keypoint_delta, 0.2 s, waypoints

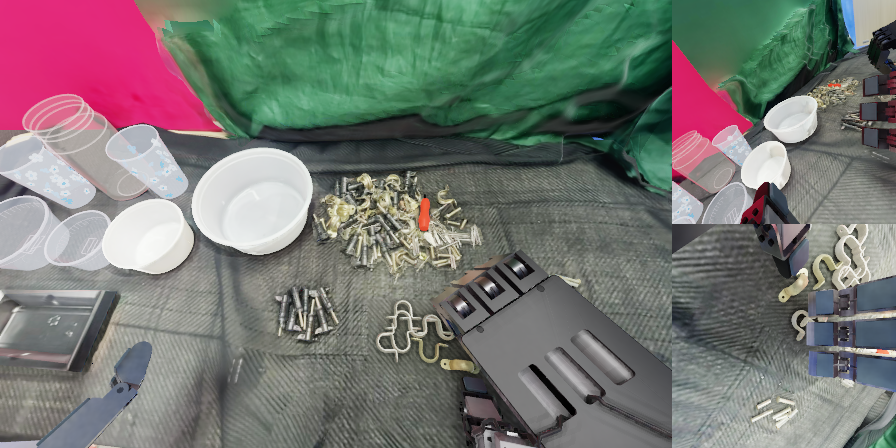R 148 383 19, 22 98 -4, -17 0 -99, 29, tips -111 -67 129, -100 -100 128, -77 -120 128, -53 -138 120. L -303 249 30, 3 35 94, 100 -2 -3, 114, tips -111 41 144, -161 175 129, -136 197 130, -110 216 121. Camera 418, -4 87 49, 100 5 0

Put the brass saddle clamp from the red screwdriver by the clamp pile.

R514472491494500540485506482t500508506i480475508m481474508r482474508 L500500500500500500500500500t499500500i501499501m500499500r500500500
